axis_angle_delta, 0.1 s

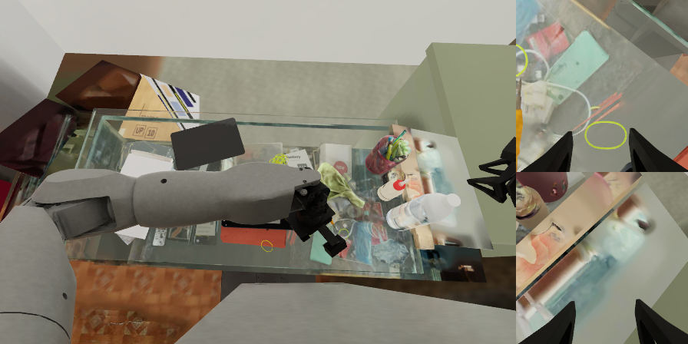R 374 -488 113, 45 33 -83, 68 -73 7, 48. L 258 -79 16, -23 -17 -96, -55 84 -1, 45. Base. Head 0 69. Camera 161 59 701, 36 0 -93, 0 -100 0

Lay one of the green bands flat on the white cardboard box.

right gripper: 4.9
left position: 0.1 0.0 -0.3; rotation: -0.66 -0.53 0.53 0.1; gripper: 4.4
base: 0.0 0.0 0.0
